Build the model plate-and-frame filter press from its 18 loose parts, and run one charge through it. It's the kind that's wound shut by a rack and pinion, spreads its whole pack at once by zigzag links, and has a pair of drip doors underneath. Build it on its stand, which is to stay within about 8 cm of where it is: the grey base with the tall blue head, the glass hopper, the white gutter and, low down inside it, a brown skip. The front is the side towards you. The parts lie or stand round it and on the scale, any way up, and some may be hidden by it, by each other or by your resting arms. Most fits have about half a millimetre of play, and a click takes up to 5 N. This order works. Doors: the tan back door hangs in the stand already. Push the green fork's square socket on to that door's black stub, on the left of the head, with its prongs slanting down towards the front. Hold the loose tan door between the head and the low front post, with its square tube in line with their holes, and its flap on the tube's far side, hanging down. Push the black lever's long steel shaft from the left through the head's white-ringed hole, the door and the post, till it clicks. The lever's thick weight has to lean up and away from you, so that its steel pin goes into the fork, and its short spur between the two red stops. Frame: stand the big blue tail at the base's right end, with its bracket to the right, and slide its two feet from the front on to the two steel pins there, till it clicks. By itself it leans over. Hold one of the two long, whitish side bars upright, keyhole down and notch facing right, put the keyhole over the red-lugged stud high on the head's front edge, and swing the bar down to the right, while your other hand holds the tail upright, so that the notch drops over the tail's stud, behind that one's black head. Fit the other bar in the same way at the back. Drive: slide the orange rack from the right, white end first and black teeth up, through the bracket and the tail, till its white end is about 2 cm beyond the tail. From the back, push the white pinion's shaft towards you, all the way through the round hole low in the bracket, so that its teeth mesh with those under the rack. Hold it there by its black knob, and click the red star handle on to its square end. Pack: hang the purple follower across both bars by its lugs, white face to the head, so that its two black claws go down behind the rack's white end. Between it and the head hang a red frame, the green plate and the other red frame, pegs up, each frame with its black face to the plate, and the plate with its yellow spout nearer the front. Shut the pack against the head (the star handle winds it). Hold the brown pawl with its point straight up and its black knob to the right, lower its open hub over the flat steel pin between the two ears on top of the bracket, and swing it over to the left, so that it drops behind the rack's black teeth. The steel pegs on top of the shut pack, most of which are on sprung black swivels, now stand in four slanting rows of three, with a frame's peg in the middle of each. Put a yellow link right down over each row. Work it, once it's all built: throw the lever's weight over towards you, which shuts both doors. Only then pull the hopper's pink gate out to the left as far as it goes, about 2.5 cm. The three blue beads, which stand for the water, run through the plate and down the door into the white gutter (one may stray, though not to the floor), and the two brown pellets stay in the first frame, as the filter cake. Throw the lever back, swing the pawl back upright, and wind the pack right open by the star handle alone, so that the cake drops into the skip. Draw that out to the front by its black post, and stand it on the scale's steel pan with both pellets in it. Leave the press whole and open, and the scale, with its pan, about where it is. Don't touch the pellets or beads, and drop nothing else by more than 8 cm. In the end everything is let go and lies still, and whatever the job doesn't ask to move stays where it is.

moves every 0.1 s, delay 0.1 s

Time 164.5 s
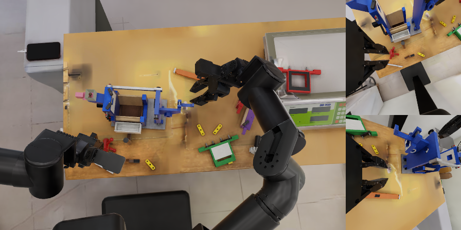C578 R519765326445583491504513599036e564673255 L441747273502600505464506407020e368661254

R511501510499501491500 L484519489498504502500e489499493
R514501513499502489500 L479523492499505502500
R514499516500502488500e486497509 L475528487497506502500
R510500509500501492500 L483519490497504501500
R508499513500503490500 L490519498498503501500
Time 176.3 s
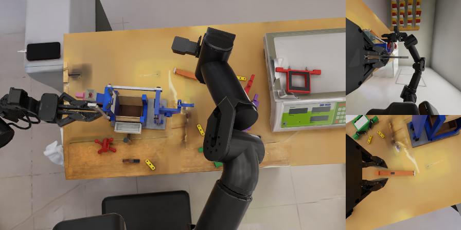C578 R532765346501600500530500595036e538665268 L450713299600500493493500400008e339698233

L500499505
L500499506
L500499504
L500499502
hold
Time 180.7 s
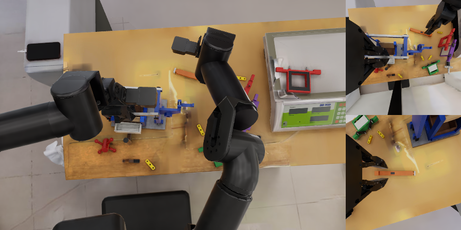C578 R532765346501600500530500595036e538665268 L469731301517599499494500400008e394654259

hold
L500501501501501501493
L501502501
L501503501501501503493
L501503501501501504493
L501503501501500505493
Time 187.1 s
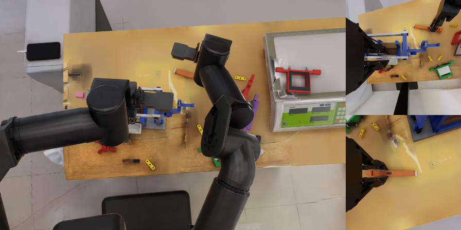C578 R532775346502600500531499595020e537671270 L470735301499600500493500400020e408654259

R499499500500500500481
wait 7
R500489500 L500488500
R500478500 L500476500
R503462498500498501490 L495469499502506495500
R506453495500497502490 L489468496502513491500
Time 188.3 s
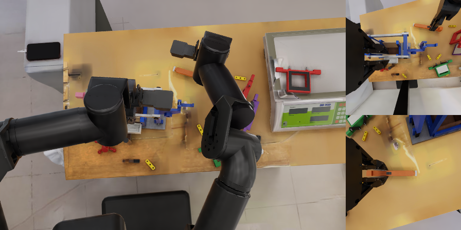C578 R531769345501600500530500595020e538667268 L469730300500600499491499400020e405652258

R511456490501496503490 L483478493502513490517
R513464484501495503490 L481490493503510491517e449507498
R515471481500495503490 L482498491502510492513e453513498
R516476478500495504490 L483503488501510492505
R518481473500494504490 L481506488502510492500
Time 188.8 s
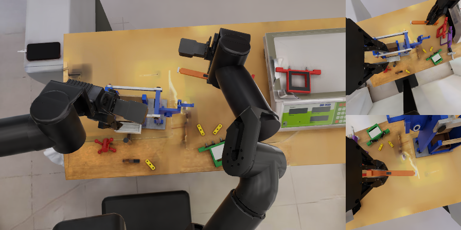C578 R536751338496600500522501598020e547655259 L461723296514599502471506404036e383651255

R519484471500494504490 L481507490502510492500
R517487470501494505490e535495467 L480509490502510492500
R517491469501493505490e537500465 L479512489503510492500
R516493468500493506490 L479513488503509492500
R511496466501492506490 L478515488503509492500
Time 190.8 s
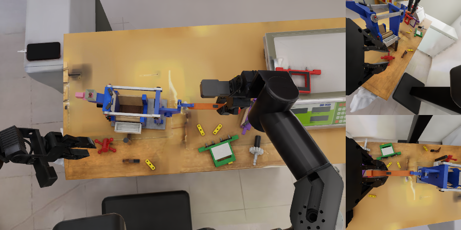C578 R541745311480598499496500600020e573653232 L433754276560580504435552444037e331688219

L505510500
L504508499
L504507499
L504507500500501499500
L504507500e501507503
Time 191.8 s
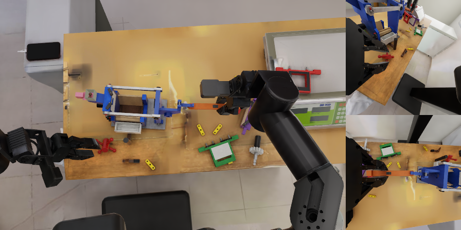C578 R541745311480598499496500600020e573653232 L436759276561579504435553446037e332691221

R497501500
R495501500
R493501499
R493501499
R494501499
R496501499
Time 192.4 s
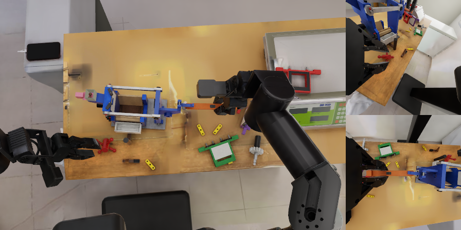C578 R538745311480598499497500600020e572652233 L436760276561579504435553446037e332691221

R496501500
R496500500
R497501500
R497503500
R497503500
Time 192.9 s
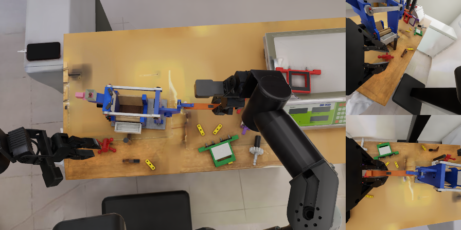C578 R537745311480598499497500600020e572652234 L436759276561579504435553446037e332691221

R498504500
R499501500500501498490
R499498500500502496490
R499493498500503493490
R499490496501504492490
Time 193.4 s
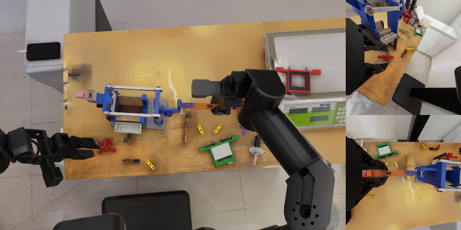C578 R536746311484599499499501600020e570650235 L436759276561579504435553446037e332691221

R499488496501504491490
R499487496500504490490
R498489497500502493490
R497492498501501496490
R497494498501501498490
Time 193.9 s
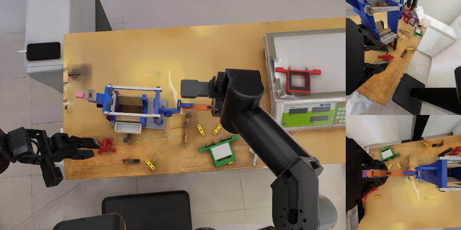C578 R537741309498600500506500600020e563643235 L436759276561579504435553446037e332691221

R496494499500501497490
R497496500
R497497501
hold
hold
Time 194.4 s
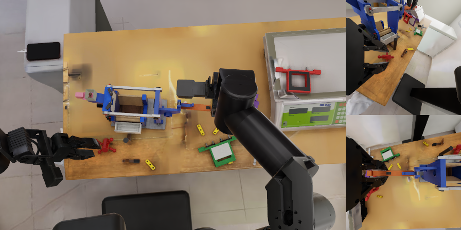C578 R536740308502600500508500600020e561641235 L436759276561579504435553446037e332691221

R497499500
R495499500
R494499501
R494499501
R489500501
R484500502
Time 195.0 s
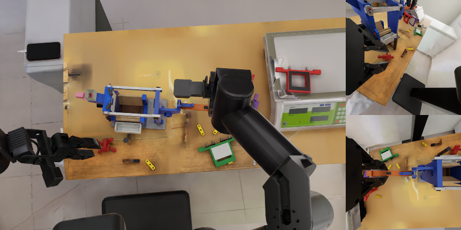C578 R533740308501600500508500600020e560640236 L436759276561579504435553446037e332691221

R483500502
R486500501
R489500501
R494500501
R495500501
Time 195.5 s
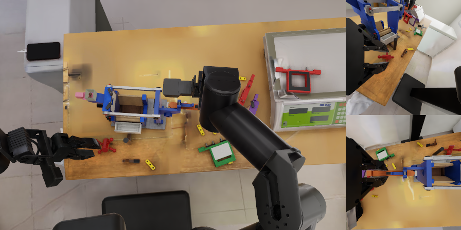C578 R526739309501600500508500600020e556639239 L436759276561579504435553446037e332691221

R495500500
R494500500
R494500501
R493501501
R495500501
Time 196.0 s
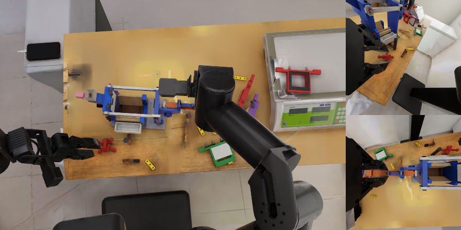C578 R523739309501600500508500600020e555638240 L436759276561579504435553446037e332691221

R498500500
hold
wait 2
R498500500
R496499500501499501490
R496499500
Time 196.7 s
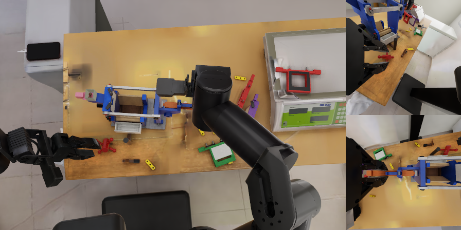C578 R522739309501600500508500600020e554638241 L436759276561579504435553446037e332691221

R496499500
R496499501
R495500501
R495499501
R495499501
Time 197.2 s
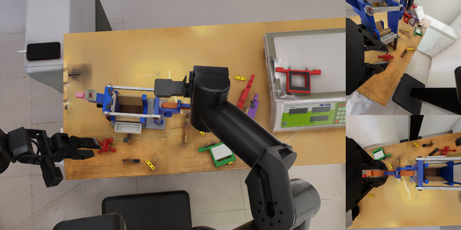C578 R521740309501600501507499600020e554638241 L436759276561579504435553446037e332691221

R496499501
R497499501
hold
hold
R497499501
R495499501
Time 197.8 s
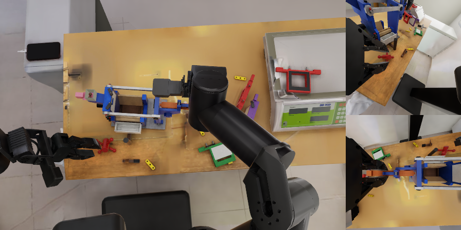C578 R519739309500600501507499600020e553638241 L436759276561579504435553446037e332691221

R494500501
R494500500
R492500500
R492500501
R493500501
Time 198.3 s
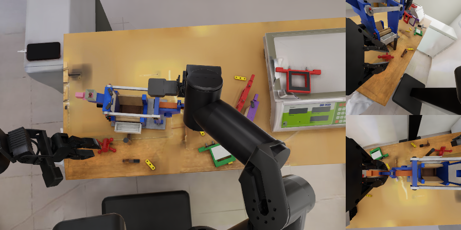C578 R516739309500600501507499600020e551638242 L436759276561579504435553446037e332691221

R496500501
R496500501
R496500501
R495500501
R494500501
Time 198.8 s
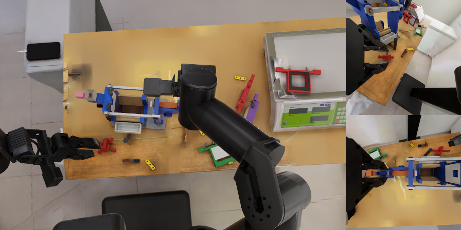C578 R513739310500600501507499600020e549637244 L436759276561579504435553446037e332691221

R497500500
hold
hold
hold
R500500500500500499514
R500500500500500500514
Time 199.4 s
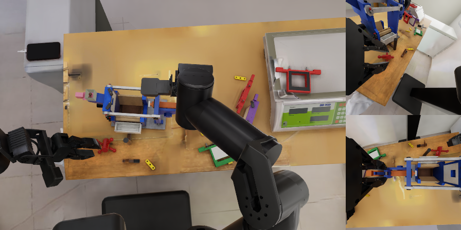C578 R512739310500600501507499600020e548637244 L436759276561579504435553446037e332691221

R500500500500500500512
R501500500500500500506
hold
hold
hold
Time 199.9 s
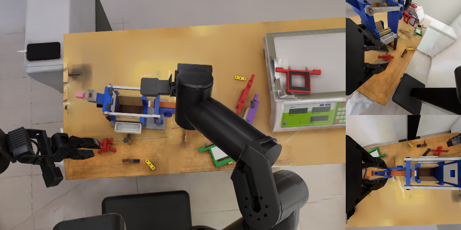C578 R512739310500600501506499600032e549637244 L436759276561579504435553446037e332691221

hold
R506490499
R511479499
R515473503500499501500
R518474507501497501500
R526484509501490502500
R533494509501485502500
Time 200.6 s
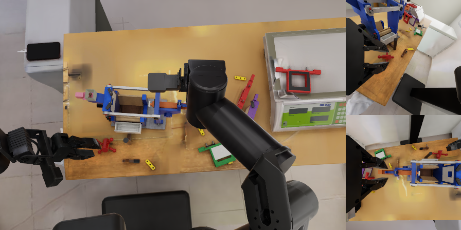C578 R518729311500600501500499600032e553636239 L436759276561579504435553446037e332691221

R525500505500491502500
R525504501501491502500
R531506500502485502500
R527507498500490503500
R525508497500491503500e524521491
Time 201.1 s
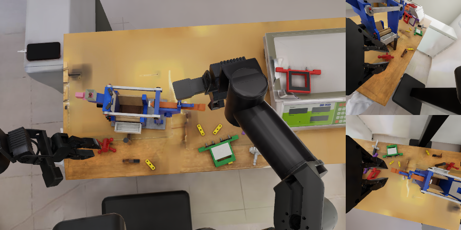C578 R532730313496600503476496597032e565643234 L436759276561579504435553446037e332691221

R530510496501486502500
R526510495501490502500
R526510494501490502500
R529511493502486502500
R527512493501490502500
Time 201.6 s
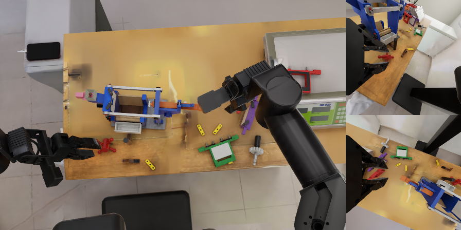C578 R545734311493600504455493589032e575653229 L436759276561579504435553446037e332691221

R526512492501490502500
R529513491502487502500
R527513492502490502500
R526514491502489502500
R528516489502486502500
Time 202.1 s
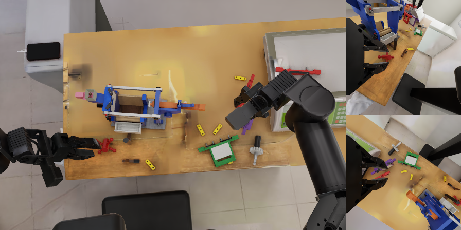C578 R559740307489599506436489576032e581663225 L436759276561579504435553446037e332691221

R524515490501490502500
R523515489502490502500e506519498
R525517487503487502500e506519499
R522516489502490502500
R521516487502489501500
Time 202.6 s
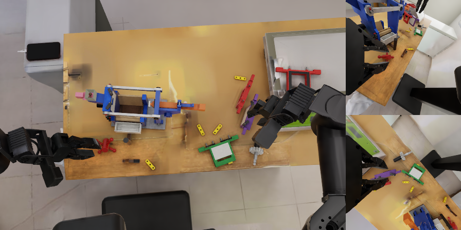C578 R571748301485599507421484559032e584672224 L436759276561579504435553446037e332691221

R522518484503486501500
R518516485502490502500
R512514486502491502500
R509514485503490501500
R507512486502492501500
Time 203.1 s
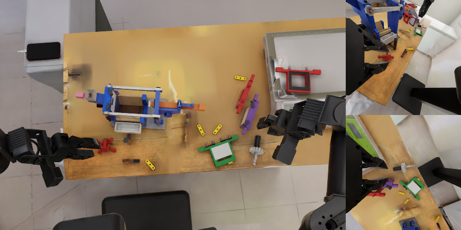C578 R581756294482598508410481540032e585677225 L436759276561579504435553446037e332691221

R504509489502493502500
R502506493502495501500
R499507496
R497508498
R497507499500499501500
